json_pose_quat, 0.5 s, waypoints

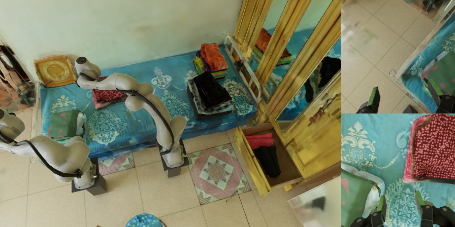R 569 217 748, 18 19 -97, 33 -93 -12, 56. L 210 691 892, 32 38 -87, 77 -64 0, 88. Camera -715 -168 2207, 51 -12 -85, -23 -97 0
{"right": {"position": [0.569, 0.217, 0.748], "rotation": [0.081, -0.978, -0.162, -0.104], "gripper": 0.056}, "left": {"position": [0.210, 0.691, 0.892], "rotation": [0.108, -0.876, -0.408, -0.232], "gripper": 0.088}}

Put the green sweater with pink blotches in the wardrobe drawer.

{"right": {"position": [0.414, 0.365, 0.704], "rotation": [0.056, -0.958, -0.256, -0.119], "gripper": 0.055}}
